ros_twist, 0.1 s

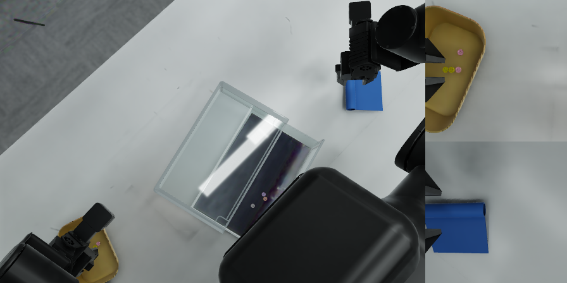R 166 -448 88, -18 -17 -97, -70 -67 25, 40. L 325 311 81, -1 -1 -100, -100 -8 1, 17. Camera 192 27 1030, 12 -11 -99, -70 -71 0

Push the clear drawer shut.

right_twist: {linear: {x: 0.000, y: 0.000, z: 0.000}, angular: {x: 0.00, y: 0.00, z: 0.00}}
right_gripper: {position: 0.040}
left_twist: {linear: {x: -0.009, y: -0.019, z: 0.002}, angular: {x: -0.01, y: 0.02, z: -0.01}}
left_gripper: {position: 0.018}
